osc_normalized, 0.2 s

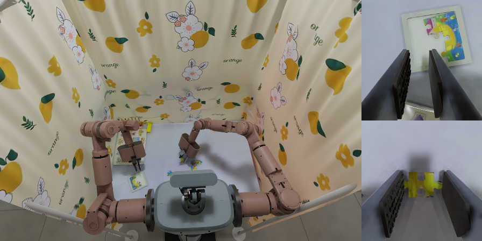R 384 26 28, -23 30 -93, 80 60 0, 37. L 309 321 84, -47 -12 -87, -23 97 -1, 17. Camera -164 35 1288, 57 -1 -82, -5 -100 -3

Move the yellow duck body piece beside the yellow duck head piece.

[0.000, -0.014, -0.033, -0.005, -0.014, 0.001, 0.12, 0.000, 0.000, 0.000, 0.000, 0.000, 0.000, 0.62]
